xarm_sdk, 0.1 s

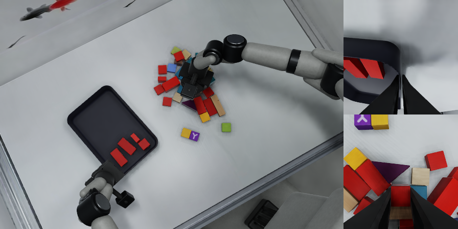R 474 -115 32, -17 47 -87, 94 34 0, 28. L 507 258 35, 33 -18 -93, 11 98 -15, 5. Camera 345 118 1041, 12 -13 -98, -75 -66 0
right.set_servo_cartesian([473.6, -114.8, 31.8, 179.8, -30.1, 110.1])
right.set_gripper_position(265)
left.set_servo_cartesian([506.8, 258.4, 34.8, -170.9, 19.9, 176.6])
left.set_gripper_position(49)

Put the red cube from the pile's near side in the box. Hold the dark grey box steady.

right.set_gripper_position(219)
left.set_servo_cartesian([507.0, 258.2, 34.8, -170.9, 20.0, 176.6])
left.set_gripper_position(0)
